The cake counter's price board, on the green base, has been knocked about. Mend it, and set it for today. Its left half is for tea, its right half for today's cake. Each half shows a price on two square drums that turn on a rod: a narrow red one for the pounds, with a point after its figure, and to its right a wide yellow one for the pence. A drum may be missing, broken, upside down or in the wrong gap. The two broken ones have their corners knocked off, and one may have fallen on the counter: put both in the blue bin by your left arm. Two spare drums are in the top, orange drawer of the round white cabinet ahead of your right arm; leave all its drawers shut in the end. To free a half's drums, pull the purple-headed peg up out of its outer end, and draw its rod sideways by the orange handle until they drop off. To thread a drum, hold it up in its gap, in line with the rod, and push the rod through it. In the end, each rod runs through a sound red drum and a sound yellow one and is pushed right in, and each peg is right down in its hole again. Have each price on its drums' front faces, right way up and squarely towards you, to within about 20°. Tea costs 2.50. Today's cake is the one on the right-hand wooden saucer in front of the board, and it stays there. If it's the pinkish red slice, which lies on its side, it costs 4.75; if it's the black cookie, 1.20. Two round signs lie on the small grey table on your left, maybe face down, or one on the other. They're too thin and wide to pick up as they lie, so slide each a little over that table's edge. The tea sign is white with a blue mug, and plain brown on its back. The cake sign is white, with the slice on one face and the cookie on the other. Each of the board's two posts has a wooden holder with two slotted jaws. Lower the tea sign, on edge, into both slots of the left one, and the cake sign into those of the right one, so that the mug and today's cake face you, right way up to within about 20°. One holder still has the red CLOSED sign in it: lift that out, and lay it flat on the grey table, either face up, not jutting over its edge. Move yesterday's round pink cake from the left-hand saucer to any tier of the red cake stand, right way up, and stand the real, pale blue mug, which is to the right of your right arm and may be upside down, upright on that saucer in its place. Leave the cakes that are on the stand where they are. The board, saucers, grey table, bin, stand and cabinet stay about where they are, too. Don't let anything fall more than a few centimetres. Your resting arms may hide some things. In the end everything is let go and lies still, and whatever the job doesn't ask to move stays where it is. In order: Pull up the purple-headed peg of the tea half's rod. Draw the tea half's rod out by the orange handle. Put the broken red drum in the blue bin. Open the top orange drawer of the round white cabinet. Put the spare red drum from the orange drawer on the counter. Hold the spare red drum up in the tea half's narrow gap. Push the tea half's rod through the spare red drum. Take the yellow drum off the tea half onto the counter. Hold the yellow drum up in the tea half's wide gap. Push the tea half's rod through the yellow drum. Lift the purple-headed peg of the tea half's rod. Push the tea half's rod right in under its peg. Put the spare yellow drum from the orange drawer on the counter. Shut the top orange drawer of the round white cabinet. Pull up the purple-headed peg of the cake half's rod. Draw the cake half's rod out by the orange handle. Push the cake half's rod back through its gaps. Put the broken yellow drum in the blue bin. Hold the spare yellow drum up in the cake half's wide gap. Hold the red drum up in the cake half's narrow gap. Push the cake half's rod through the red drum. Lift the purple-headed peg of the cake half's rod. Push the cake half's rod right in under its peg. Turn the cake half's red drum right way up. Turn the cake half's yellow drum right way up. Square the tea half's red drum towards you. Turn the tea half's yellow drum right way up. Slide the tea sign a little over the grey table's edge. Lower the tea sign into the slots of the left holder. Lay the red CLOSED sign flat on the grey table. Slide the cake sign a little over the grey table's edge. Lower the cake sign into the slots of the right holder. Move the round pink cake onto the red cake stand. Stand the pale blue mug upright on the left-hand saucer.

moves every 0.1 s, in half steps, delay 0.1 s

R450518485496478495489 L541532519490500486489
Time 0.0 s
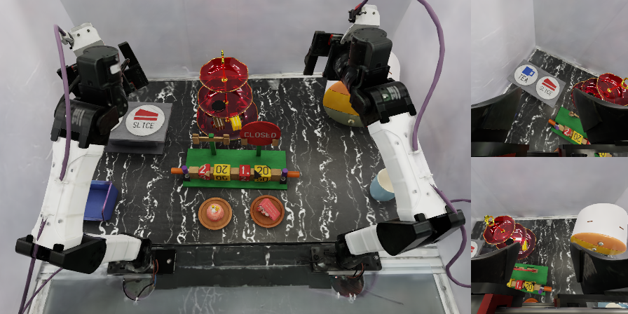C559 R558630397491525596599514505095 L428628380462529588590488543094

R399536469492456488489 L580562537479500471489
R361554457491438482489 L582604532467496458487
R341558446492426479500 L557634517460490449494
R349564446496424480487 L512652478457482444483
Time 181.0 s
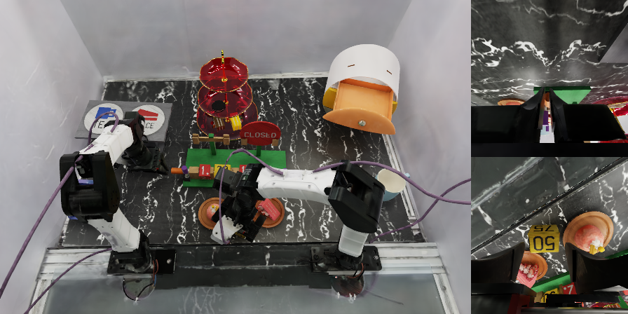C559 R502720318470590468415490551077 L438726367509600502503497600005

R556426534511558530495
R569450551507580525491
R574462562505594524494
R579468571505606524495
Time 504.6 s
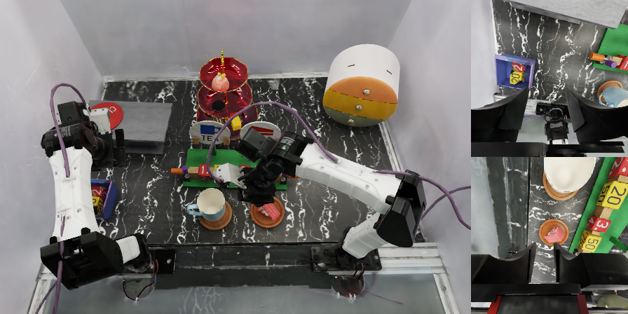C559 R516696329458591495501506600032 L412687353493589545599500515066

R591476561512626505500
R594476560512626505500
R599478561513626502500
R604480557513626500500
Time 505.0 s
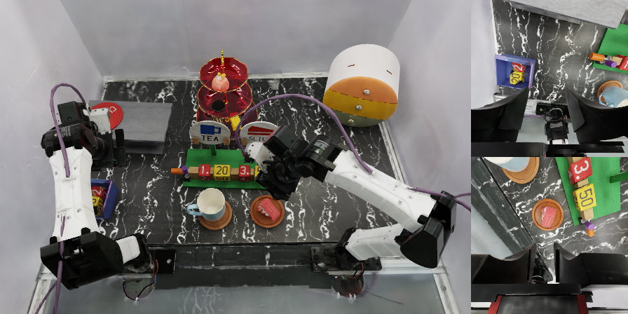C559 R529693335462591518549504587032 L412687353493589545599500515066

R611482553510626499500
R621482550510622499500
R627482549510618497500
R639482547510604497500
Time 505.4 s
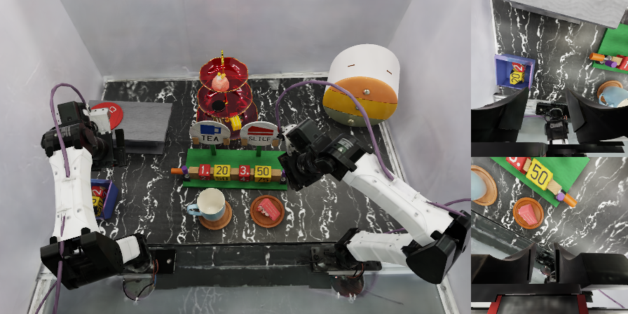C559 R546691342481590538592502539032 L412687353493589545599500515066

R645482547509592495500
R658480550509572495500
R664476550508556493500
R615478537509530495500
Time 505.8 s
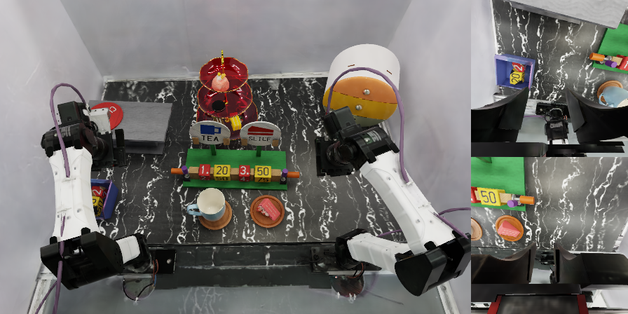C559 R570690349502591541600502492032 L412687353493589545599500515066

R557478525511506495500
R510478520511490495500
R501478518511490495500
R504478520511494495500
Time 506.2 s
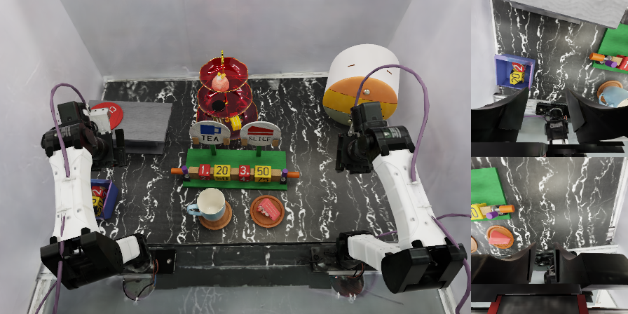C559 R578690349504591541599501487032 L412687353493589545599500515066

R504478520511496495500
R503482518511498495500
R502488514508500498500
R503494512506500498500
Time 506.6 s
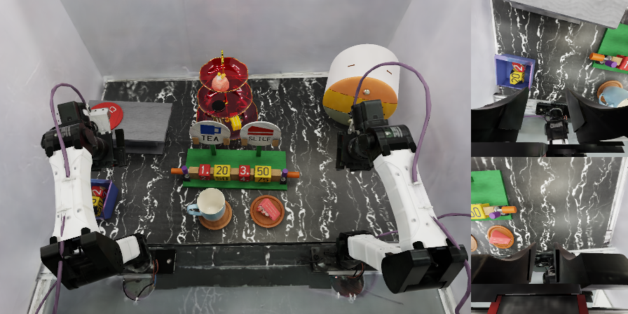C559 R577688350504590543600501490032 L412687353493589545599500515066

R505496509
R506496507
R506498505
R504498501
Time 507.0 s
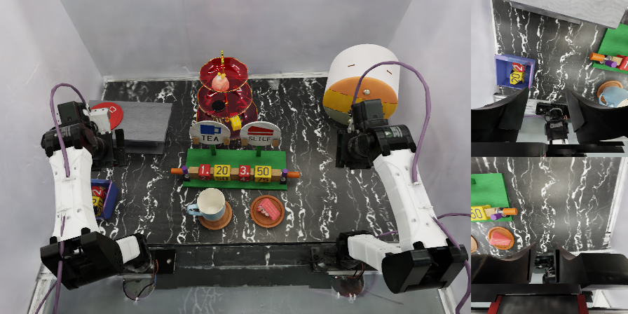C559 R577687352504589545600500491032 L412687353493589545599500515066

R502500499
hold
hold
hold
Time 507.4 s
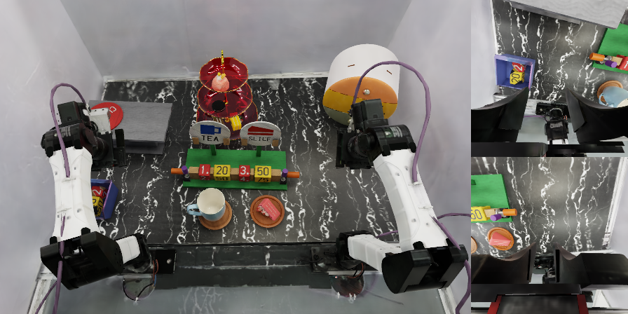C559 R577687352504589545600500490032 L412687353493589545599500515066

hold
hold
hold
hold
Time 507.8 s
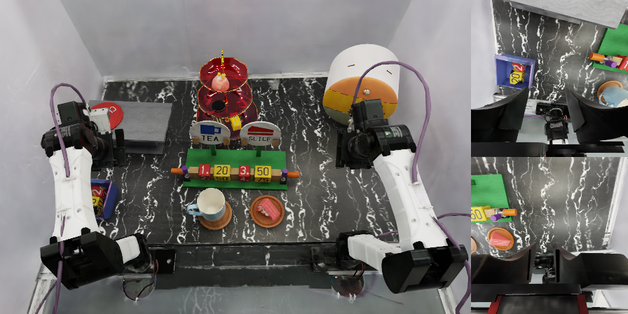C559 R577687352504589545600500490032 L412687353493589545599500515066

hold
hold
hold
hold
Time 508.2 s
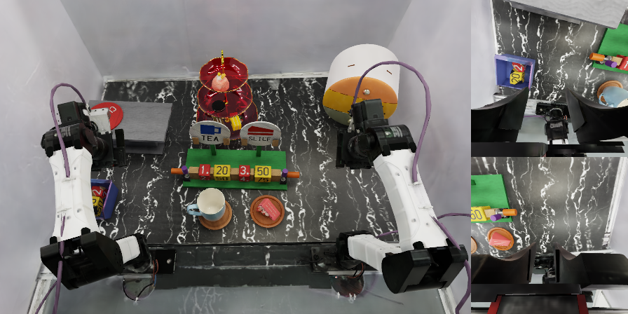C559 R577687352504589545600500490032 L412687353493589545599500515066

done
